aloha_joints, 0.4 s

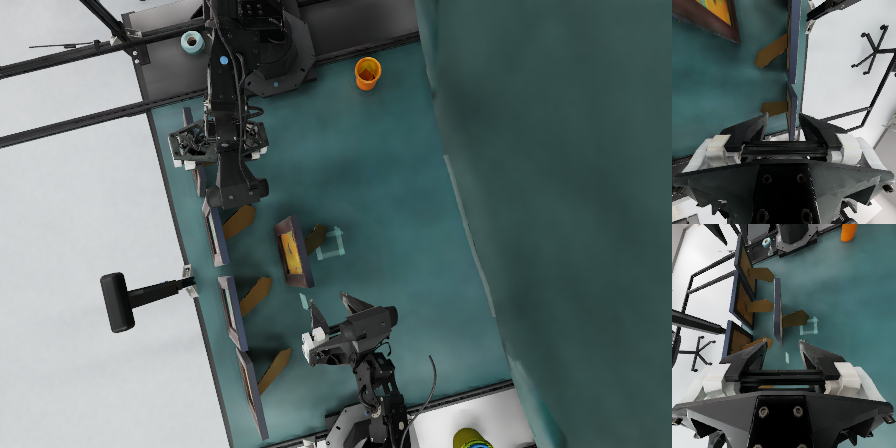R joints -11 -23 42 40 33 -29, -5 -104 214, -24 71 -66, 94 -1 -35, 53. L joints -13 -19 25 -21 74 -9, -135 199 228, -37 -7 -93, -93 0 37, 51. Camera 36 2 940, 1 4 -100, 97 -26 0
[-0.223, -0.326, 0.442, -0.365, 1.299, -0.165, 0.78, -0.185, -0.399, 0.733, 0.705, 0.580, -0.499, 0.81]

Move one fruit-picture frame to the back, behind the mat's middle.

[-0.352, -0.431, 0.517, -0.348, 1.371, -0.290, 0.80, -0.174, -0.401, 0.743, 0.719, 0.564, -0.494, 0.79]
